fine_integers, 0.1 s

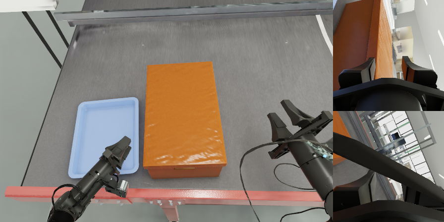R 289 -245 375, 96 27 -7, 18 -42 89, 39. L 277 160 209, 82 -56 -12, 0 -20 98, 49. Camera 0 -16 867, 51 7 -85, 2 -100 -7
28909,-24474,37465,15157,12455,16783,3917,27668,15960,20920,16215,6850,8453,4926

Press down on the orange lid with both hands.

28909,-24473,37452,15171,12463,16780,4028,27948,16213,21284,15991,7077,8436,5038
